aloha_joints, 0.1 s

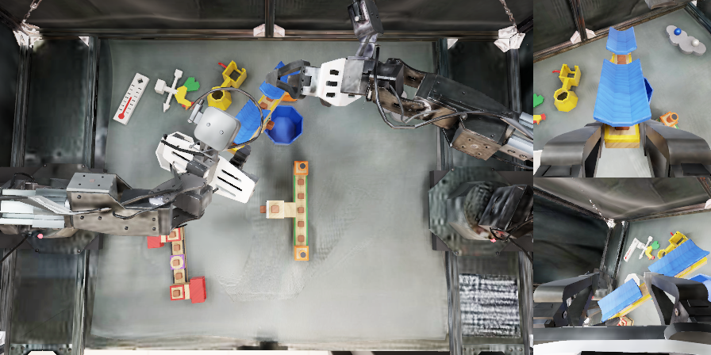R joints -28 -10 19 18 21 44, 205 -20 303, 31 81 -50, 24 -57 -79, 55. L joints -2 -4 15 41 61 -79, 110 60 244, 56 -38 -74, -48 -87 7, 31. Camera -8 10 864, 10 -1 -100, 1 -100 1
[-0.027, -0.075, 0.253, 0.723, 1.062, -1.387, 0.50, -0.491, -0.171, 0.324, 0.317, 0.359, 0.774, 0.90]

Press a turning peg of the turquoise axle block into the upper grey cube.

[-0.010, -0.042, 0.225, 0.706, 1.031, -1.380, 0.28, -0.395, -0.233, 0.589, 0.246, -0.023, 0.646, 0.91]
